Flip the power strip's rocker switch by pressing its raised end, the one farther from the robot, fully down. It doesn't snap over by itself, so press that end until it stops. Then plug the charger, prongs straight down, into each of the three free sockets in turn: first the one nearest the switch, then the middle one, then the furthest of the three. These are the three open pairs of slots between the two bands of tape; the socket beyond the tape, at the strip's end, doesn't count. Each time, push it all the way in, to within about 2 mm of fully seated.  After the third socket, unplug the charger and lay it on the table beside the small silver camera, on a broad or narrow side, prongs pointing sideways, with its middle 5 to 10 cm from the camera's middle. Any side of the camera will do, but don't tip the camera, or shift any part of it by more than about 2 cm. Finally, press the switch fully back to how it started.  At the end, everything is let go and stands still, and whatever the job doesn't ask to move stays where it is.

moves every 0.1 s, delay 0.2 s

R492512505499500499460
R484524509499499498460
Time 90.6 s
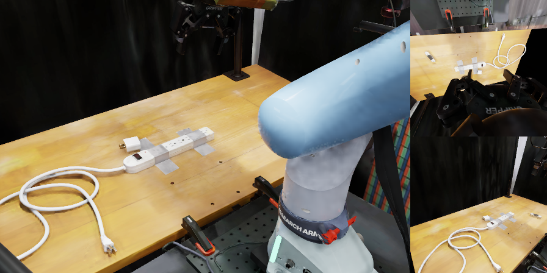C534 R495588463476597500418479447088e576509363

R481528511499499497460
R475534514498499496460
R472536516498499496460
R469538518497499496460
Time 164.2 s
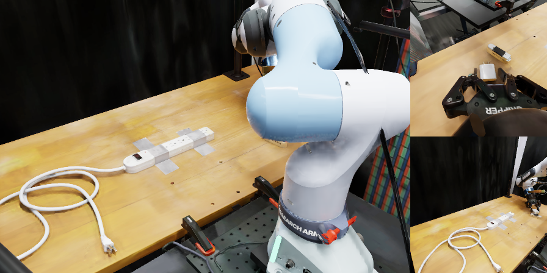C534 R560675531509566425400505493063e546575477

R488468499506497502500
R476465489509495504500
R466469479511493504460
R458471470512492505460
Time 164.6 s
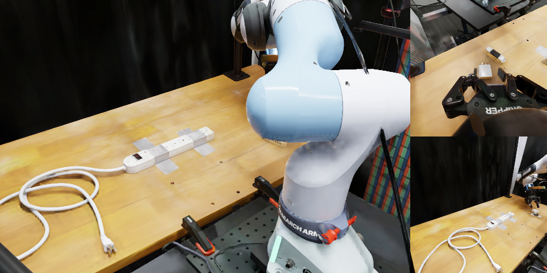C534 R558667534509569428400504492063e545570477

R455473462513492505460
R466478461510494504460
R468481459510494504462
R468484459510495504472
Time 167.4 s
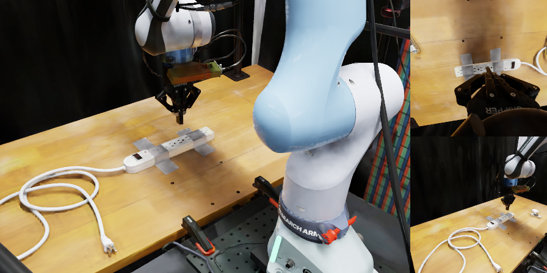C534 R480652499502599489414496449000e527509432

R471505471512498505500
R478504473510499504500
R478508473510498504500
R479511476511498504500
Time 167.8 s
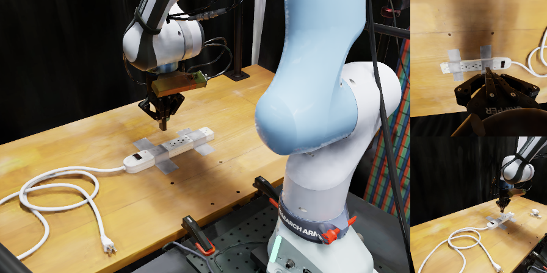C534 R469654494498600498417497445000e524508430

R479514477511498505500
R481516478510499504500
R491513483507500503500
R498514488504502502500
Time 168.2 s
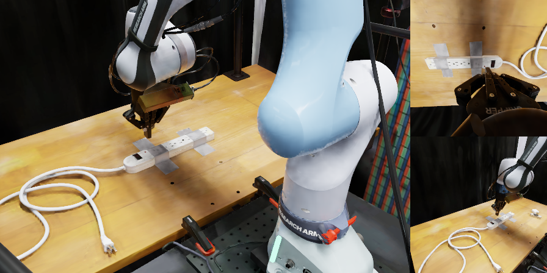C534 R459657488493600507420499440000e521509428

R502514492503502502500
R504515494502503502500
R504514494502503501500
R503513494501503501500
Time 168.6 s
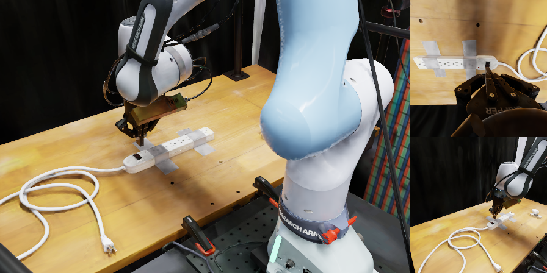C534 R456660486492599511421500438000e517511429

R502511494501503501500
R501510495501503501500
R501510496502503501500
R501509497502503501500
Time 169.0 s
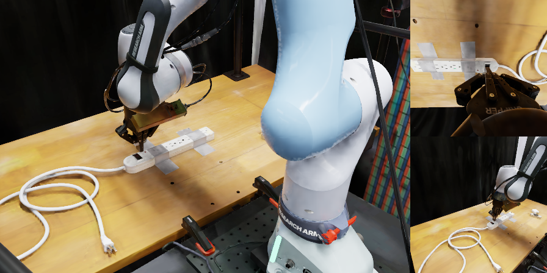C534 R455664484492599511421500438000e515512430

R502506497502503501500
R503504498501503501500
R504502499501503501500
R505501499502503501500
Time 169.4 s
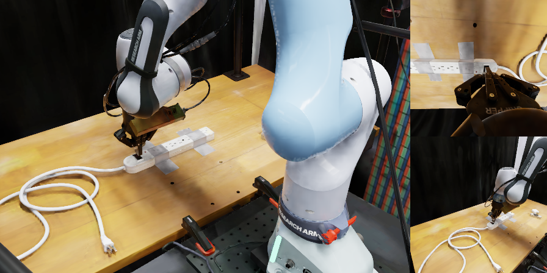C534 R454666484492599511421500438000e513514431

R505501498501503501500
R506501498501503501500
R506501498501503501500
R506501498501503501500
R505501498501503501500
R505501498501503501500
R506501498501503501500
R506501498501503501500
R506501497501503501500
R506501497501503501500
R506501497501503501500
R506501497501503501500
R506501497501503501500
R506501497501503501500
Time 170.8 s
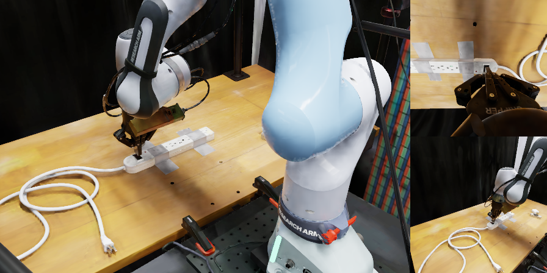C534 R454666484492599511421500438000e513514431

R505500496
R504500496
R503499497
R503499498
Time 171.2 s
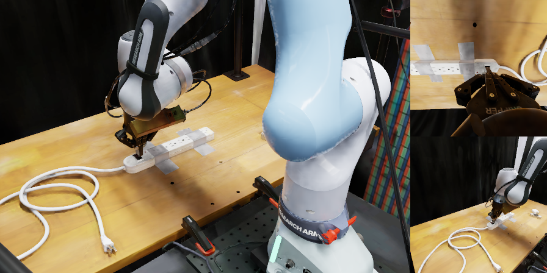C534 R455667484491599512420500440000e513514431

R503499498
R502499498
R502498497
R501498498
R501498498
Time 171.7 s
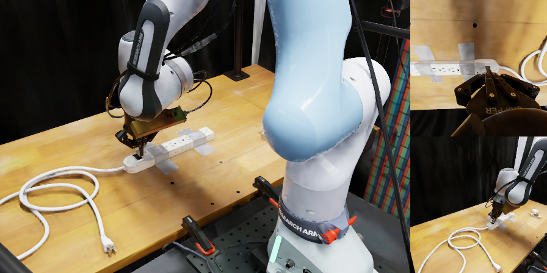C534 R455667484491599512420500441000e513514431

R501498499
R501498499
R500499499
R499501500
R498503500
R497505501
R496507501
R496509502
R496510503
R496511505
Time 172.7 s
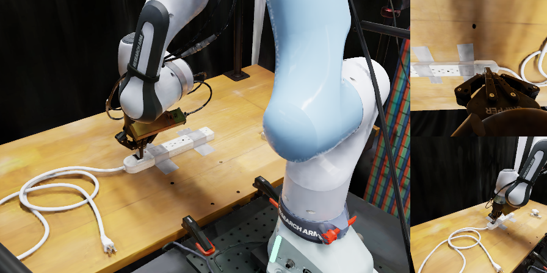C534 R455668483491599512420500441000e512515431

R495511506
R495512506
R495514506
R495517506
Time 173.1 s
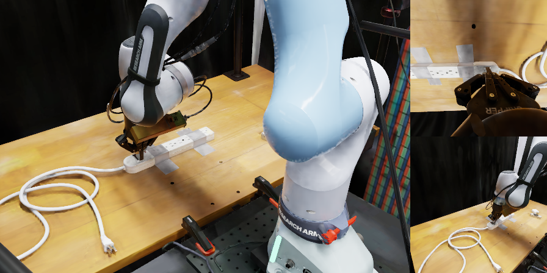C534 R455670483491599512420500441000e511516432

R495517506
R495517505
R496517505
R496517505
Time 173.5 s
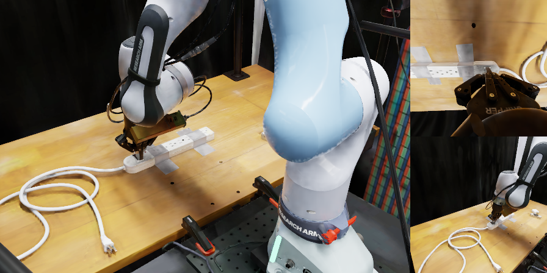C534 R455670483491599513420500441000e511515432

R496517505
R496517505
R496517505
R496517505
R496503505
R496488504
R498466502500499500540
R501445499499499499540
R506427493499499499540
R512416488499499499540
R515435486499499499540
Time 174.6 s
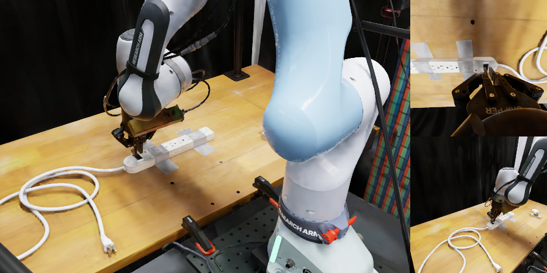C534 R453663485490599513419500441018e514513429

R515458486498498499540
R513481487498498498538
R510494490497498498528
R508499492497498498519
